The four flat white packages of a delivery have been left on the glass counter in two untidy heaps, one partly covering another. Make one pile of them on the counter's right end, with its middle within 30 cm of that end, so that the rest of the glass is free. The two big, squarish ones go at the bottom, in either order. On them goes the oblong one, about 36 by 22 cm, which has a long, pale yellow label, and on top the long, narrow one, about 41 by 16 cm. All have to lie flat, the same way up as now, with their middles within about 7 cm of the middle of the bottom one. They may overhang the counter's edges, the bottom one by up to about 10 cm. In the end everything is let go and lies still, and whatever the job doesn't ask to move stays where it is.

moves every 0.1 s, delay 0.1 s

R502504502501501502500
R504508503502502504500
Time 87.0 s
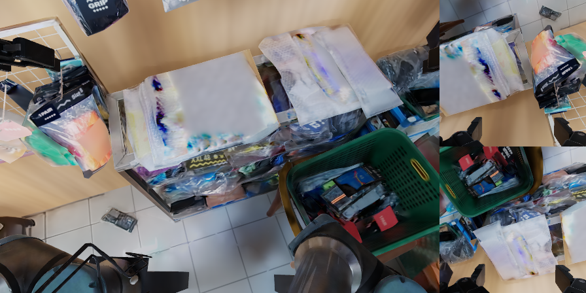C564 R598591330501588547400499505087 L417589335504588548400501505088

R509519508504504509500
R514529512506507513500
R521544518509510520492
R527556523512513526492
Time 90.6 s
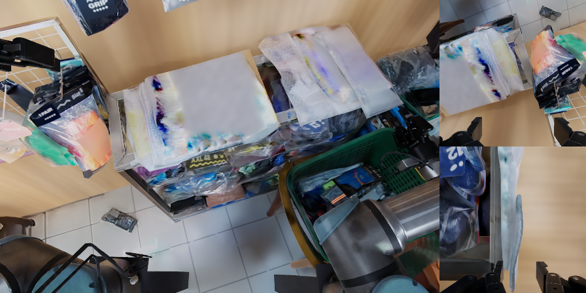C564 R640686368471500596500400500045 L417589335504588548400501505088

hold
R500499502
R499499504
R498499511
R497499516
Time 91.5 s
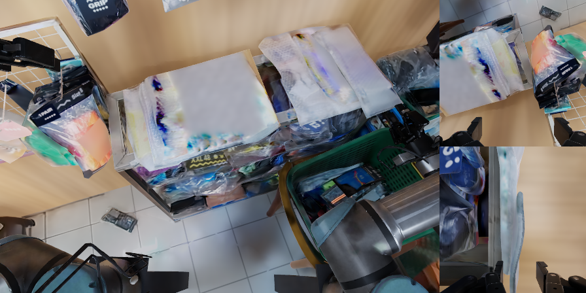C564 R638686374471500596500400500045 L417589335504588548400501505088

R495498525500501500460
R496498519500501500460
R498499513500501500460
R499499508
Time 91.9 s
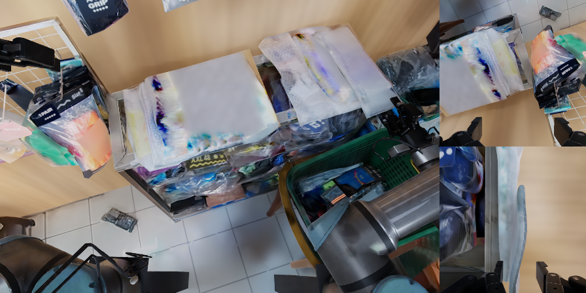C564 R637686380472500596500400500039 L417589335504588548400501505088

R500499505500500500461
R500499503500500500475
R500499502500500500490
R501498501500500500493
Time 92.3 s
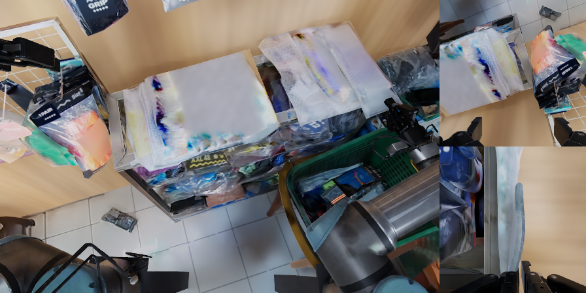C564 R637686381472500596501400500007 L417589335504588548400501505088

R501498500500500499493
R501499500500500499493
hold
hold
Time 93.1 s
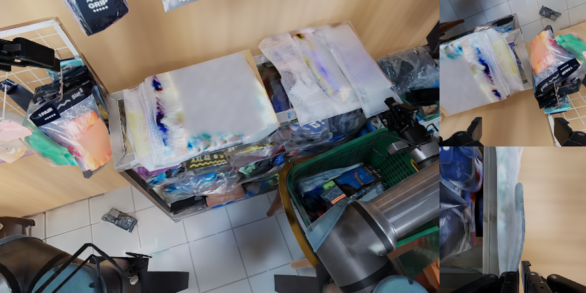C564 R637686381472501596500400500007 L417589335504588548400501505088

R495481497
R492472496
R492471496
R492473496
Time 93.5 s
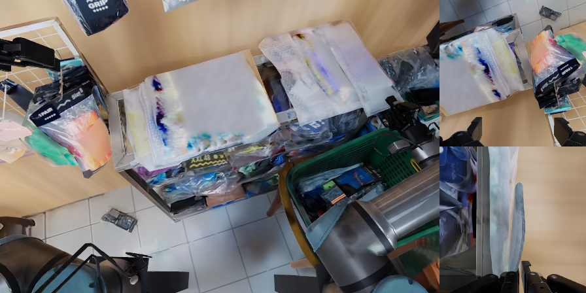C564 R635681380472501596500400500007 L417589335504588548400501505088

R494481497
R496488498
R498494499
R499497500
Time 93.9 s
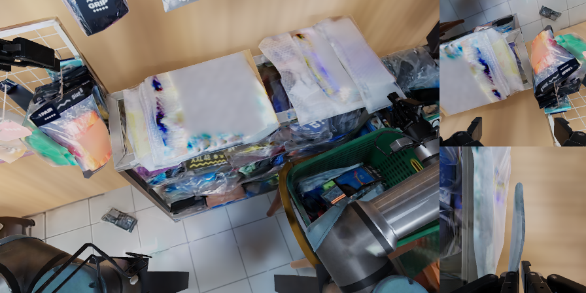C564 R634677380472501596500400500007 L417589335504588548400501505088

hold
hold
hold
hold
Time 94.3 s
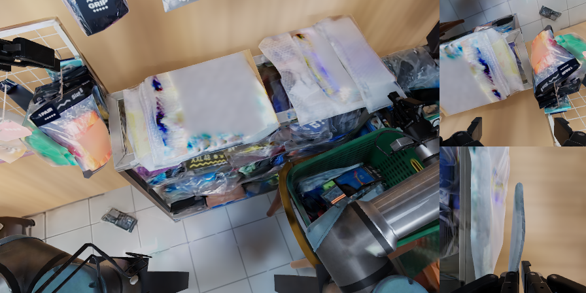C564 R634676380472501596500400500007 L417589335504588548400501505088

hold
R492501498
R484502495
R462502489
R443502483
R426502478500500501493
R414502474
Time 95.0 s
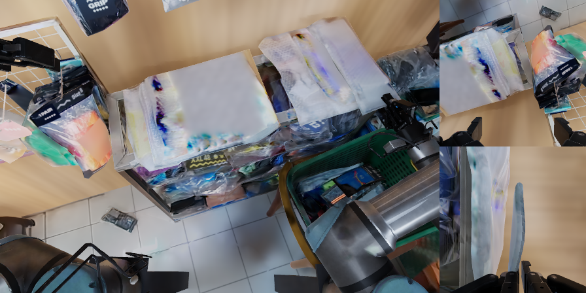C564 R624676377472500596500400500007 L417589335504588548400501505088

R408502472500501502493
R405501471500502502493
R404501471500503502493
R403501470500503502493
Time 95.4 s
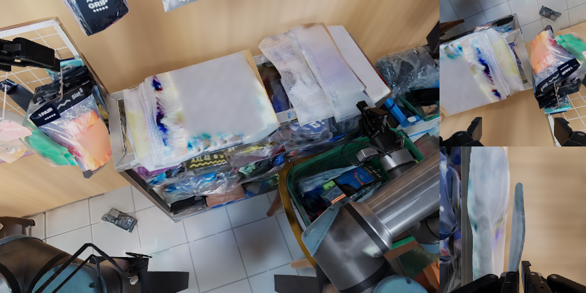C564 R602677370473500596501400500007 L417589335504588548400501505088

R403501470500503502493
R403500470499502502493
R403500470499502502493
R403500469499502502493
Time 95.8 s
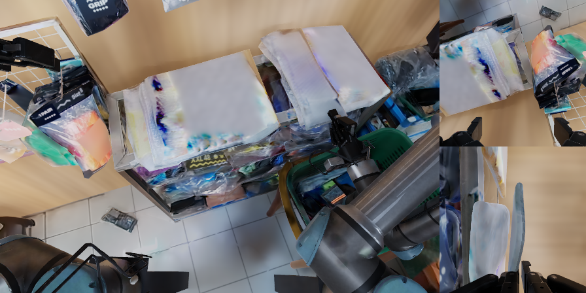C564 R576677363475500597503400500007 L417589335504588548400501505088

R407502470499502502493
R412504471499502502493
R426509475
R439513479
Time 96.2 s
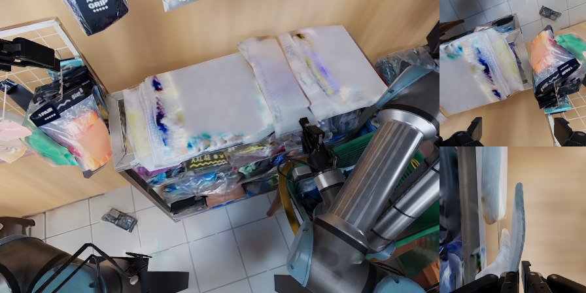C564 R556678357477500597504400501007 L417589335504588548400501505088

R454517484
R466518488
R476516492
R484513494
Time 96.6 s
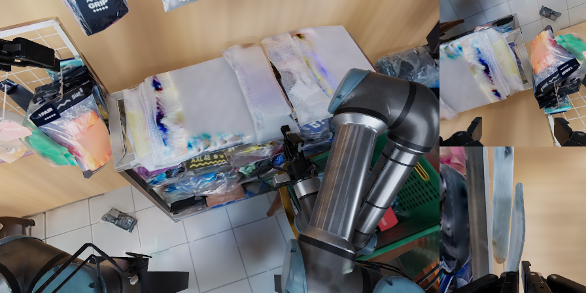C564 R546682353477500597505400501007 L417589335504588548400501505088

R490509496
R494506498
R497503499
R498502499
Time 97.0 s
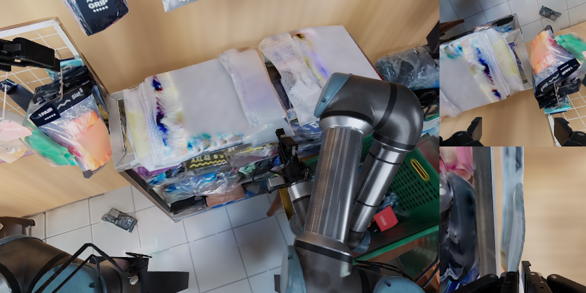C564 R543684352477500597505400501007 L417589335504588548400501505088

hold
hold
hold
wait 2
R500500500500501500517
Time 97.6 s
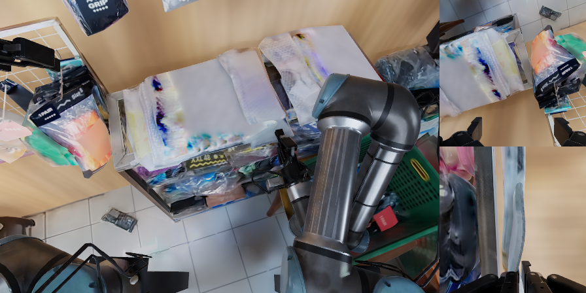C564 R543684352477500597505400501007 L417589335504588548400501505088

R501500499500501500517
R501499497500501500537
R501499494500500500537
R501499487500500500540
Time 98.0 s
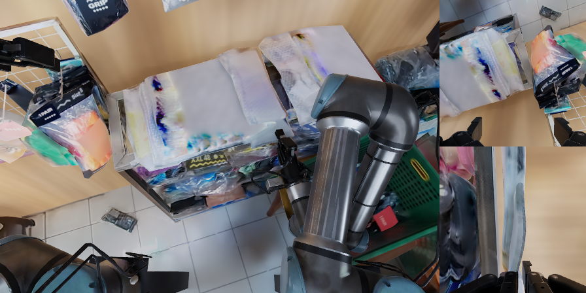C564 R543684352478500598505400501024 L417589335504588548400501505088

R502500480500500500533
R502500479500500500529
R502500480500500500516
R501500486500500500514
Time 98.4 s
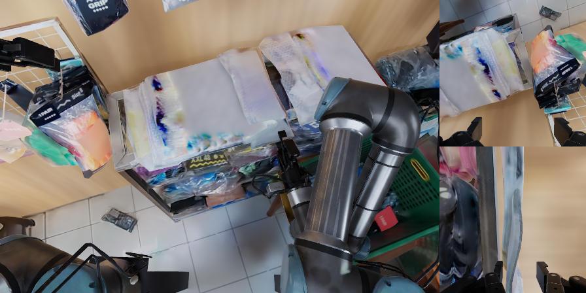C564 R543684347478500598505400501052 L417589335504588548400501505088

R501500491500500500508
R500500495
R500500498
hold
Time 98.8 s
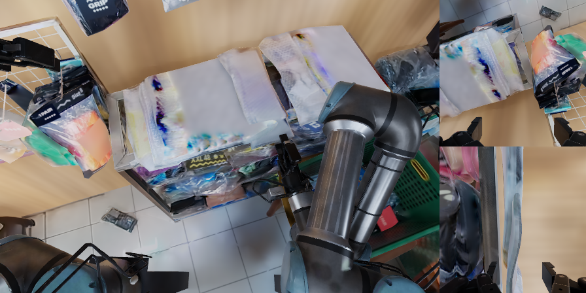C564 R544684345478500598505400501060 L417589335504588548400501505088

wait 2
R497500499
R493500498
R482500495
R472500492
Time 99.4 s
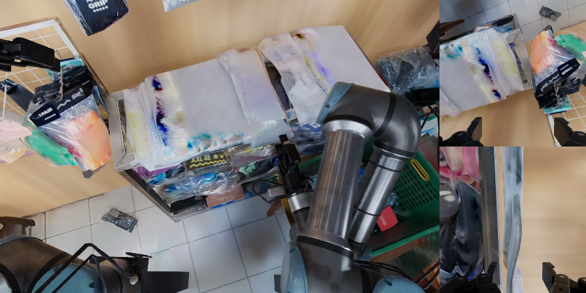C564 R543684345478500598505400501060 L417589335504588548400501505088

R458499488
R446499485
R436500482
R430501480501499499500
